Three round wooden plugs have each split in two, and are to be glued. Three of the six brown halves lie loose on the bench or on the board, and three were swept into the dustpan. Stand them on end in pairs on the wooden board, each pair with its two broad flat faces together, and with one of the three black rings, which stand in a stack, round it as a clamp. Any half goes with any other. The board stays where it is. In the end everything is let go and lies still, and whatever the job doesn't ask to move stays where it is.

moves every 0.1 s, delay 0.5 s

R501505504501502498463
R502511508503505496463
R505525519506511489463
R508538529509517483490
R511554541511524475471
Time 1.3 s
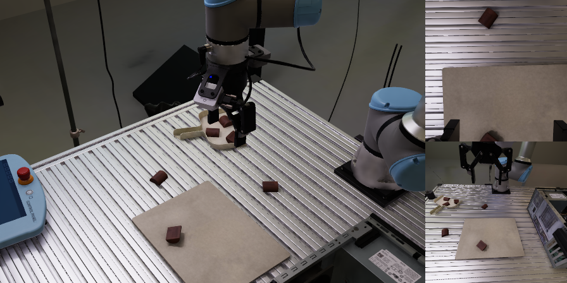C537 R506655456500600501557501418083

R513565550513529470484
R514573556512532465500
R515577559511534462500
R515574557509533463500
R514569553506531465500
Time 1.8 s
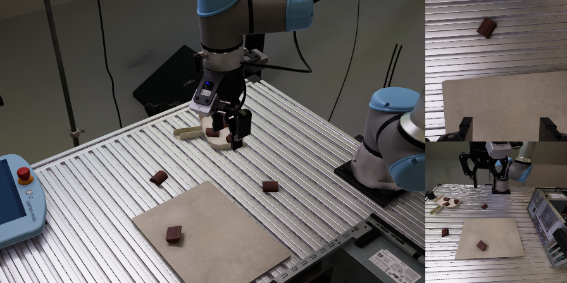C537 R507661461510599506548500412049

R512556543504525471500
R509543533502519477500
R506528522501513485500
R503517513501508491500
R502509507500504495500
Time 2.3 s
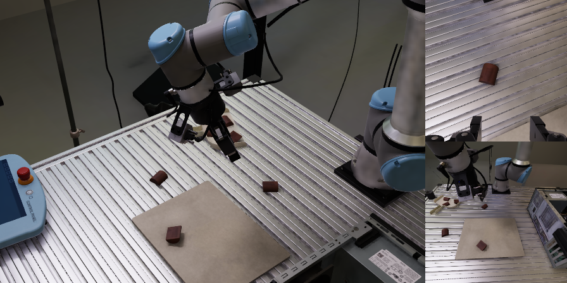C537 R511683477548588507516499401046

R501504503500502498500
R500502501
hold
hold
hold
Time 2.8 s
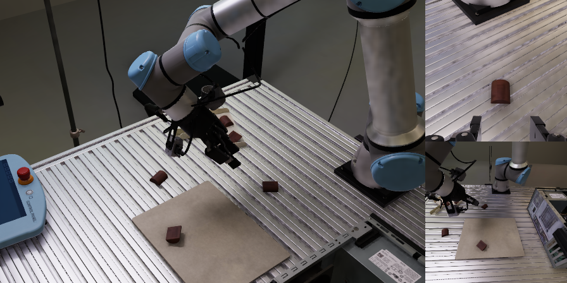C537 R513694486564577500500500400046

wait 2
R503502500
R506504500
R515510500
R522516500
R532522499
R539527499
R543530499
R546532499
R542532499
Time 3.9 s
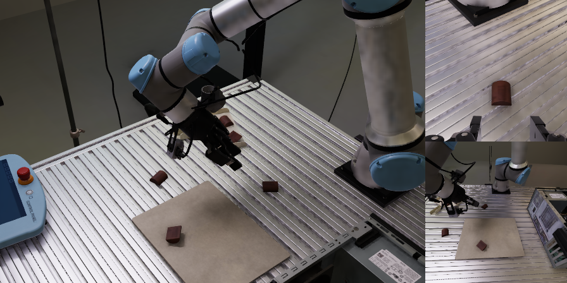C537 R516696486565576499499500400046

R538532499
R529529499
R521527500
R513522500
R508518500
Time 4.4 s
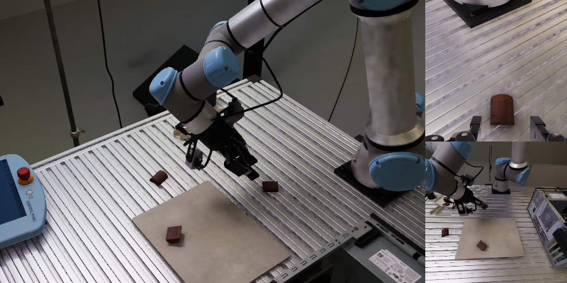C537 R527704485565576499499500400046

R504512500
R502508501
R501505501500499500460
R501503501500499500460
R501502500500499500460
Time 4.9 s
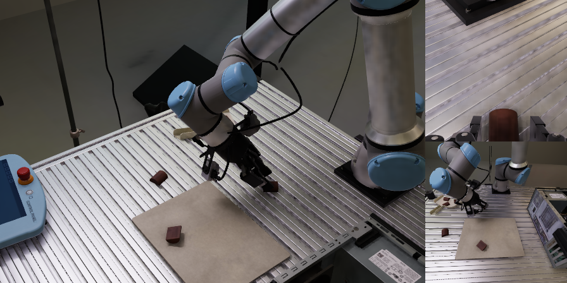C537 R534712485564577499499500400046

hold
R501501500500499500462
R501501500500499500475
R501501500500500500475
R501501500500500500475
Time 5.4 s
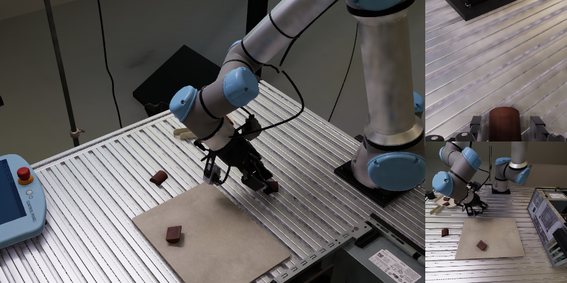C537 R534714485564577499499500400032

hold
R500497500
R500493500
R498485496500500503490
R497478492500500506490
R491475479500499517490
R487475467500498527490
R481480451500497540490
R475485439499496551490
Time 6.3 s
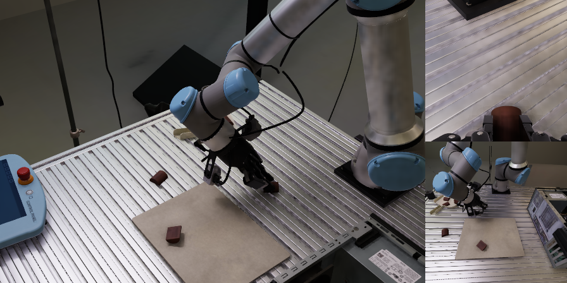C537 R535714485564577500500500400025

R471488429498495558490
R469490423498495563490
R468489420497495565490
R469488420496495565490
R477488437496496550490
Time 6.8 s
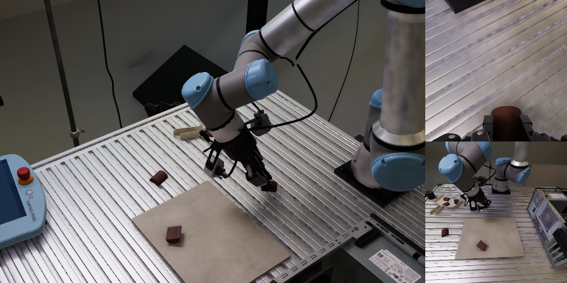C537 R531708477543590501502500400025

R479488439495496548490
R485490452496497537490
R484491452496497538490
R488492460496497532490
R487495458496497534490
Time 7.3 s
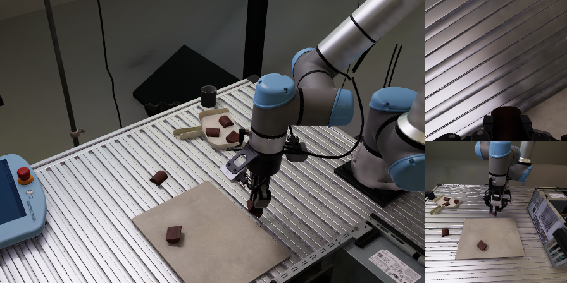C537 R521706453476597499508501400025

R487497456495497535490
R489503463496498530490
R492508470496498524490
R495512480497499516490
R497515488498499510490
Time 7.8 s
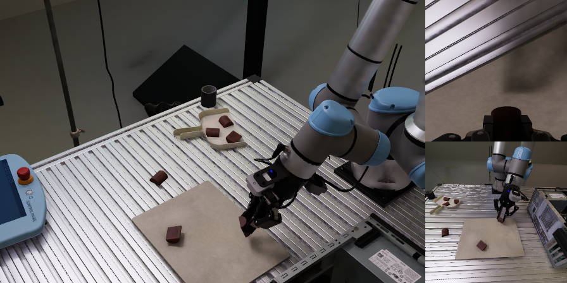C537 R515704439442581494511501401025

R499513494499500505490
R499511497
R499508498
R499505499
R499503499500500501521
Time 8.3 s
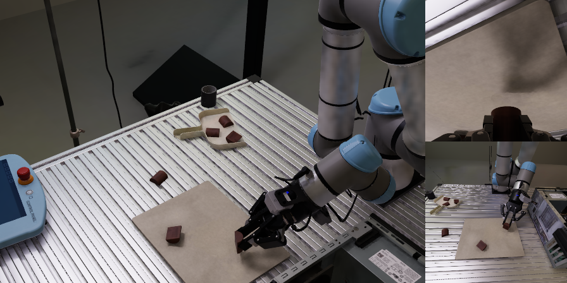C537 R513706431425566491513500401025

R499502499500500501521
R500501499500500501521
R500500499500500500521
R500500499499500500521
R500500499499500500507
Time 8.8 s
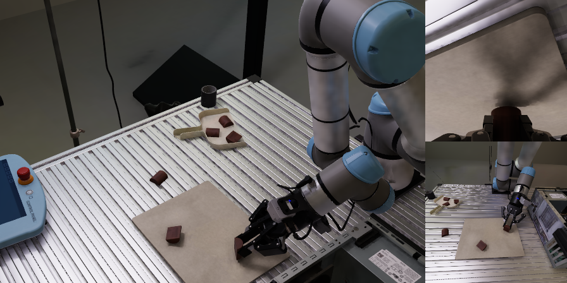C537 R513709430424565491512500401025

R499500500
hold
hold
hold
hold
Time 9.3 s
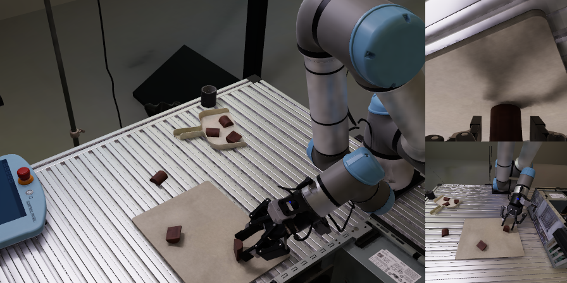C537 R513709430424564491513500401046

hold
hold
R502497500
R503493500
R505483501
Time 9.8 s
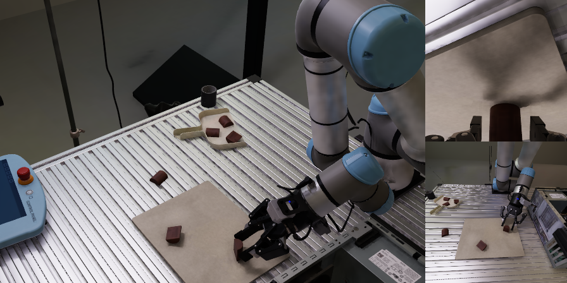C537 R513709430424564490512500401046

R508474501
R510466505501498494500
R512462508502496488500
R509466512503494479500
R509472514504493477500
R507477517505492471500
R507480516504493473500
R506483524507489468500
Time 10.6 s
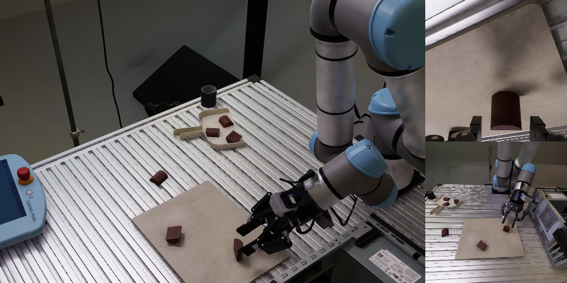C537 R515703431426566490513500401046

R506485522506490473500
R506485531508485466500
R505488548511477465500
R504491564514468463500
R503496583516459466500
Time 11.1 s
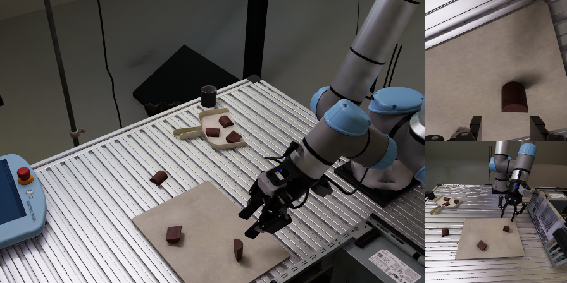C537 R516695436449585489522501402046

R503500597516452469500
R502504607518447474500
R502507613519444476500
R501509616521443480500
R500510617523443482500
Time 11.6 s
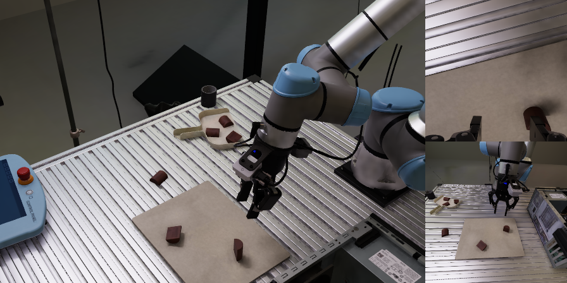C537 R517694449481598493543502410046

R499510618525443486500
R498510619526442489500
R498511619528442493500
R498510619528442496500
R498509611527446499500
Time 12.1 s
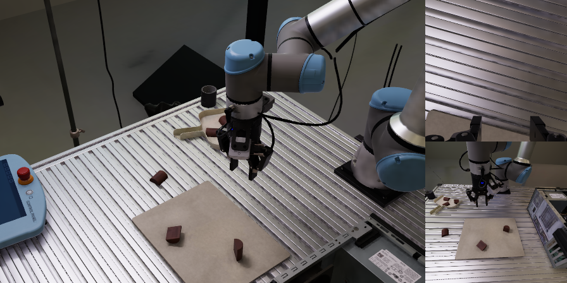C537 R516696485505599514588502452046

R499508603526450501500
R500505584521460502500
R501503566517468503500
R501501542512479502500
R501500525507487501500
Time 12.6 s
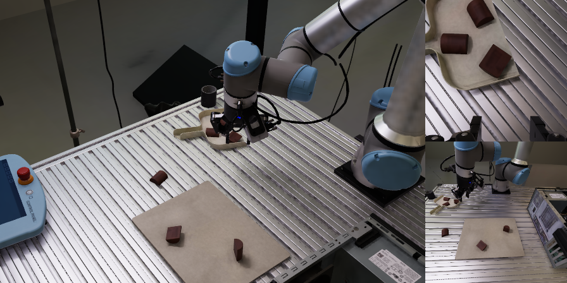C537 R514700520494591540599502511046

R501499513504493501500
R500499506502497500500
R500500503
hold
hold
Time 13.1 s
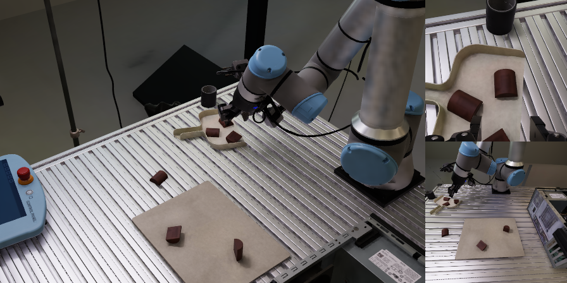C537 R514701538477584550591500541046

hold
hold
hold
R499501503
R497504507
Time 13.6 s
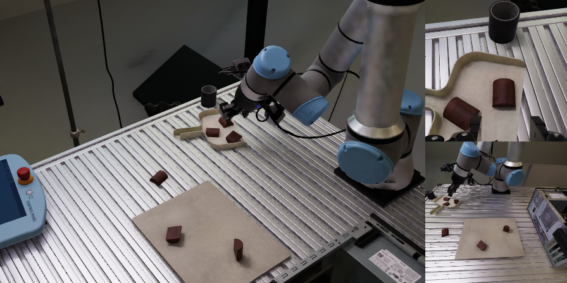C537 R514701540476583551590500543046

R493509517
R488514526
R485520533
R484525538
R486527534
R488528529
R492524519
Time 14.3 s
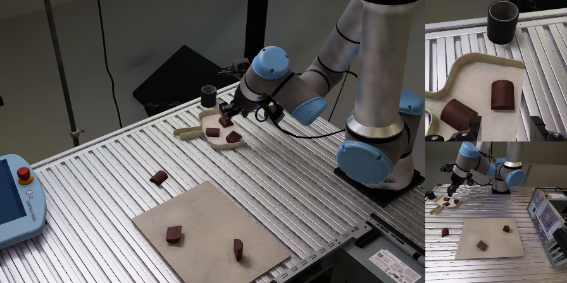C537 R513702542477583551591499542046

R494520512
R497514506
R498509503
R498506502500500501460
R499503501500500501460
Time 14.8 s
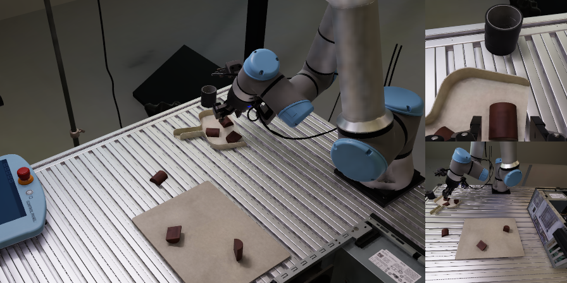C537 R509711552477583551591499542046

R499502501500500501460
hold
R499500500500499500462
R500500499500499500475
R500500499500499500476
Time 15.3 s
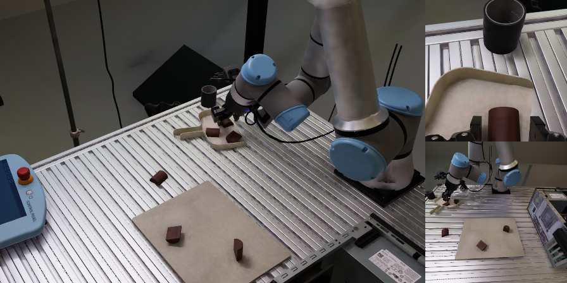C537 R508714553477583551591500542042

R500500499500500500476
hold
hold
hold
R500496500
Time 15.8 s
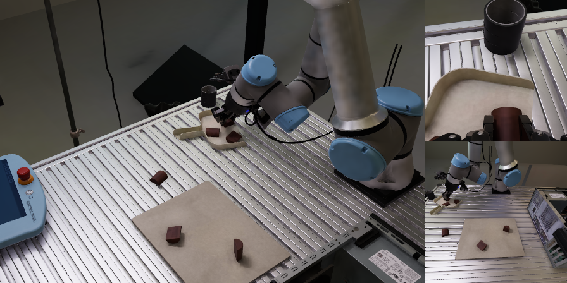C537 R508714553476583551590500543024

R500492501
R500482499
R499472498500499500490
R498465485496495498490
R498461473493492497490
R497464450488485493490
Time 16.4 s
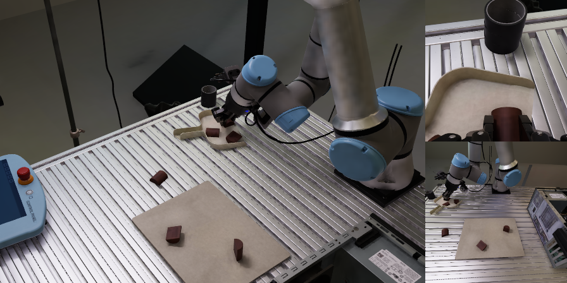C537 R508713553476583551590500543024

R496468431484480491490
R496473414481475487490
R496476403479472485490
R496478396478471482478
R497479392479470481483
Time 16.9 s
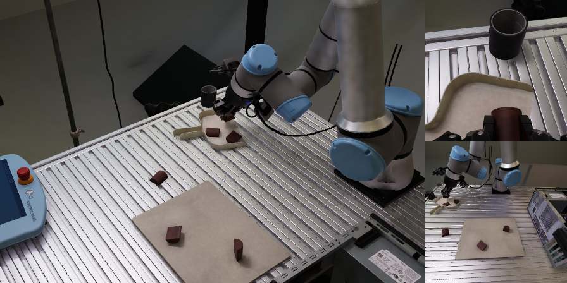C537 R508705549476585546589500546024

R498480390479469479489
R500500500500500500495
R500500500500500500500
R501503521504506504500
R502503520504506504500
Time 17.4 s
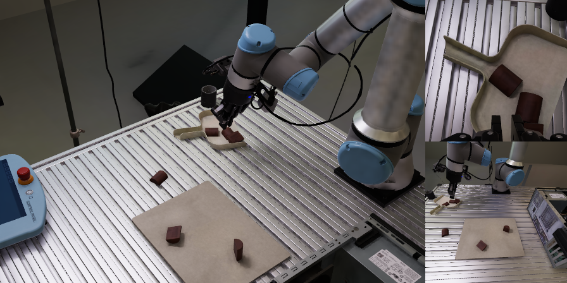C537 R506698519482597519571499571003

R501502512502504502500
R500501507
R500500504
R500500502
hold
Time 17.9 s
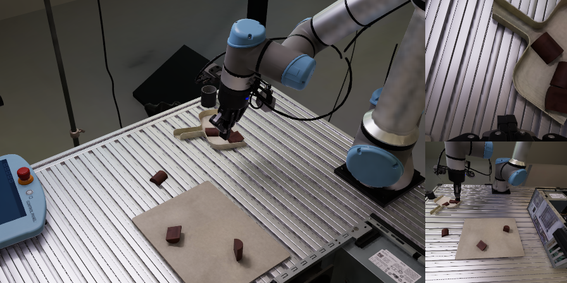C537 R506697514485598515567499574000

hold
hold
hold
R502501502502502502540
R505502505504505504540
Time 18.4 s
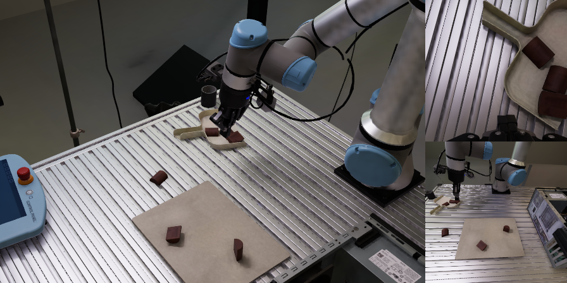C537 R506697515484597516569499573000

R512505513510513509540
R518507520515520514540
R523508525520526516538
R527509528523530518525
R524508524521527515512
R521506520518523512506
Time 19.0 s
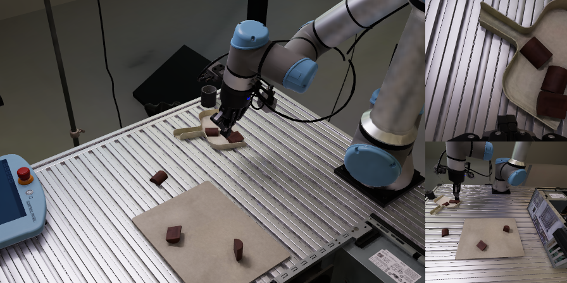C537 R507698516483597519571499571008

R515503513512515508500
R509502508508509505500
R505501504504505503500
R502500501502502501500
hold
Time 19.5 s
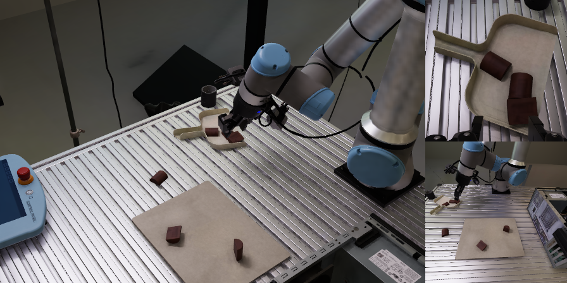C537 R514700524476587544587499549046

hold
hold
hold
hold
hold
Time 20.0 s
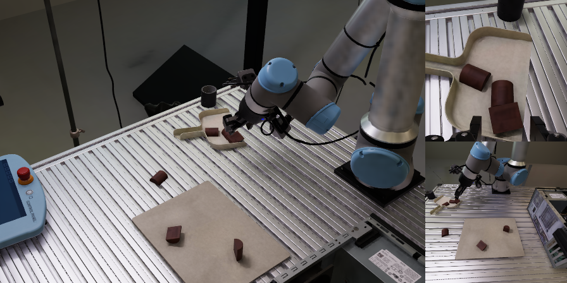C537 R516701526476583551591500542046

R498503504
R497504507
R492510517
R488515525
R485522532
R483527537
R485528533
R488529528
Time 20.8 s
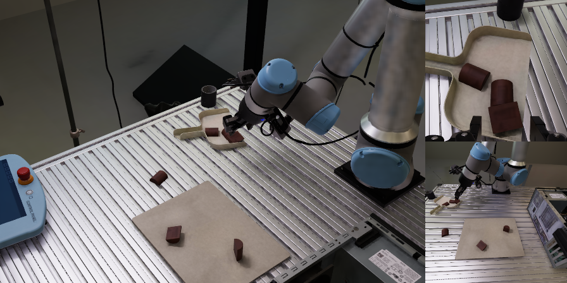C537 R516702527477583551591499542046

R492524519
R495520512
R497514506
R498509503
R499506502500500501460
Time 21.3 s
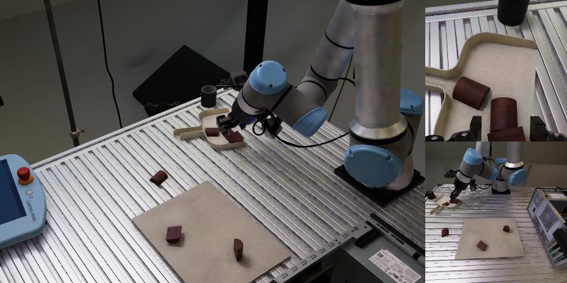C537 R511710536477583551591500542046

R499503501500501501460
R500501501500501501460
hold
R500500501500500500462
R500500501500500500475
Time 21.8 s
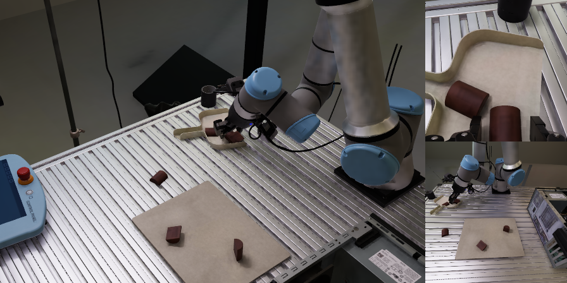C537 R510714538477583551591500542046

R500500501500500500475
R500500500500500500475
hold
hold
R499497501
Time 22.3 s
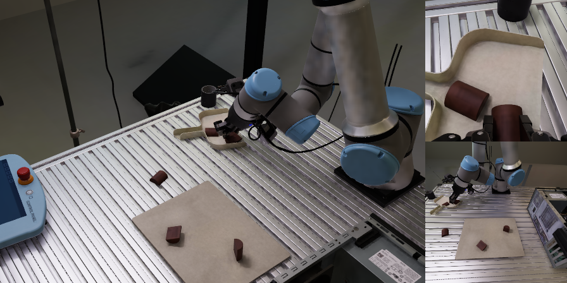C537 R510714539477583551591500541025

R499493503
R498484505499499500490
R496475507
R495470495494494497490
R494468483490491495490
R495472457482483490490
R495477435476477485490
R496483414471472480490
R497486400469469477490
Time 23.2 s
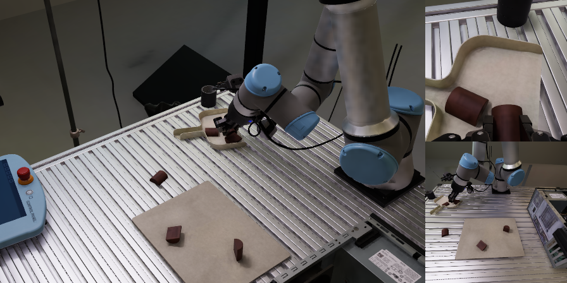C537 R509709539476584549590500543025

R498488392468467473490
R499488388469466470490
R500488387471466467490
R501487386473465465490
R501488386476465463490
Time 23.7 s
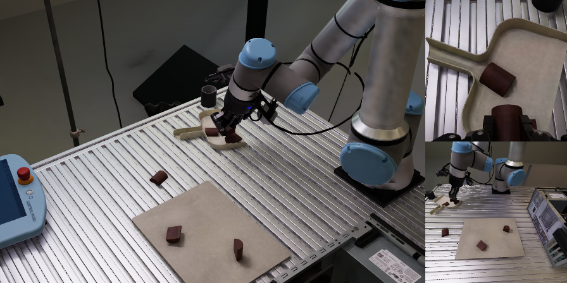C537 R507704523481595526580499560025

R501488387479465461490
R501488388482465459490
R501488389485465458490
R501488389489465457490
R501489389491465456490
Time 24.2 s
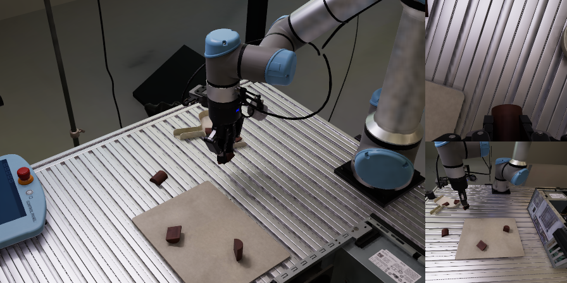C537 R507701490511599494553500585025

R501489396495467459490
R501490404497469461490
R501492423499475469490
R501494440500481476490
R501496461501487484490
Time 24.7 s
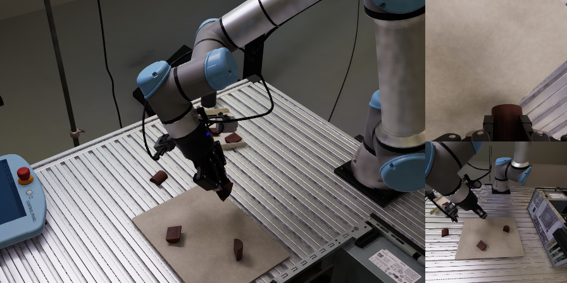C537 R506698453559580492515499599025

R501497476501492490490
R501498487501496495490
R501499494501498497490
R501499497
hold
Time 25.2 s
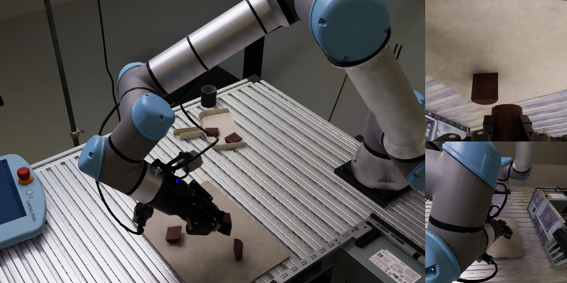C537 R506696432580559508490500600025

hold
hold
hold
hold
hold
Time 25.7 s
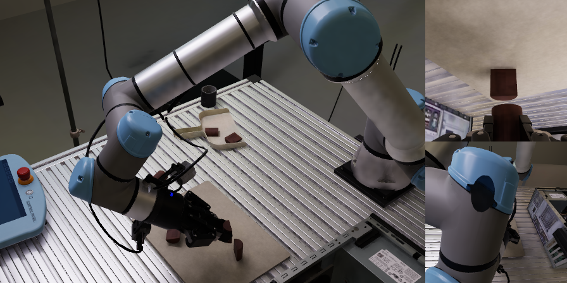C537 R507695429582556510488500599025

R500503501
R501505500500499500490
R501513500500498500490
R502520499499496500490
R503527499499495500490
R504532499499494501490
R505532499499495501490
R506530499500496501490
R507524500
